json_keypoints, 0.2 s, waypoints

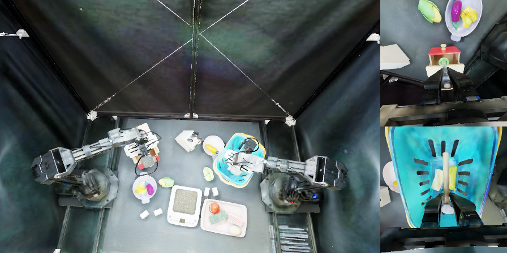R 123 -239 102, 20 -15 -97, -56 -83 1, 14. L 157 224 170, 0 0 -100, -46 89 0, 10. Camera -213 14 1235, 43 -1 -90, 2 -100 2
{"right": {"points": [98.7, -222.0, 218.0, 132.5, -225.3, 101.6, 113.3, -253.5, 101.9]}, "left": {"points": [157.2, 223.6, 290.1, 149.9, 237.2, 170.2, 163.9, 210.5, 170.1]}}

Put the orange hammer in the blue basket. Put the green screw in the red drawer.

{"right": {"points": [98.7, -222.1, 215.0, 128.5, -230.9, 98.6, 117.3, -247.5, 98.8]}, "left": {"points": [156.2, 224.9, 278.1, 150.3, 235.9, 158.4, 159.5, 218.2, 157.9]}}
